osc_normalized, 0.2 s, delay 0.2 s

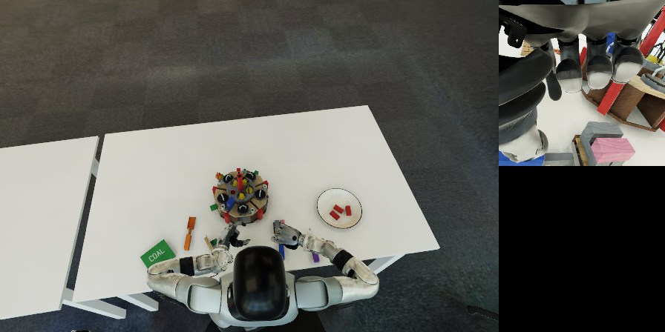R 234 -97 59, 30 12 -95, -31 -93 -22, 38, tips -14 -71 137, -15 -122 135, 2 -82 86, 16 -84 82, 28 -86 76. L 242 36 112, 23 -89 -40, 97 25 1, 51, tips 13 65 138, 10 130 135, 17 82 84, 30 83 78, 44 87 71. Camera -136 10 1121, 56 0 -83, -2 -100 -2

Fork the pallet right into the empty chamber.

[-0.033, -0.002, -0.011, -0.036, -0.007, 0.030, 0.06, 0.000, 0.000, 0.000, 0.000, 0.000, 0.000, 0.000, 0.000, 0.000, 0.000, 0.000, 0.000, 0.000, 0.000, 0.000, 0.000, 0.000, 0.000, 0.000, 0.000, 0.000, -0.40, 0.000, 0.000, 0.000, 0.000, 0.000, 0.000, 0.000, 0.000, 0.000, 0.000, 0.000, 0.000, 0.000, 0.000, 0.000]
